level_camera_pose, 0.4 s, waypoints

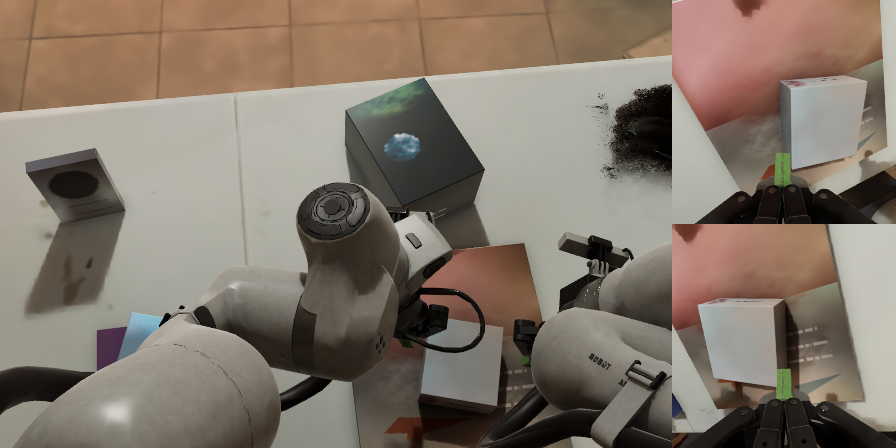R 247 970 280, -27 96 5, 95 28 -16, 0. L 92 972 306, 27 96 -5, 95 -28 -17, 0. Camera 1104, 0 90 43, 100 0 0
R562742320473596505595528484000 L523743327527596495595472483000

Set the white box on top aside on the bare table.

R562756320473596505595528484000 L524757326527596496595473483000
